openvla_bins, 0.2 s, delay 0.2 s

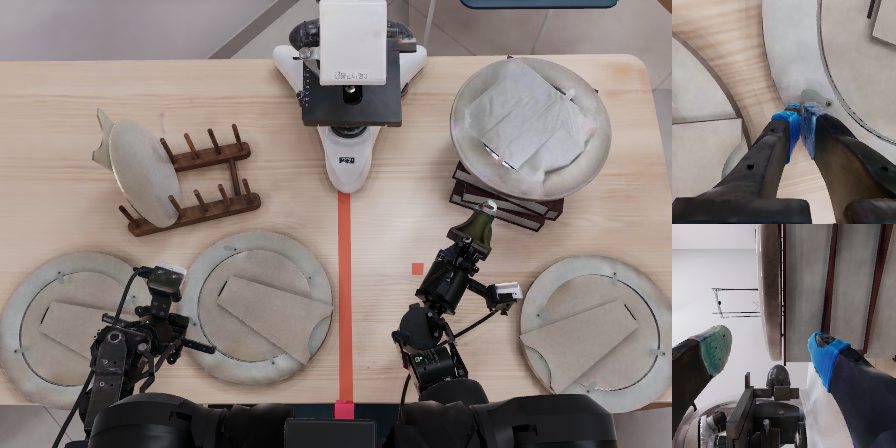R 213 -14 935, 50 -81 29, 1 34 94, 51. L -235 150 977, 12 -3 99, 96 25 -11, 0. Camera 998, -1 -34 -94

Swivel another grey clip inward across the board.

128 128 128 128 128 128 141 133 124 129 128 128 128 0
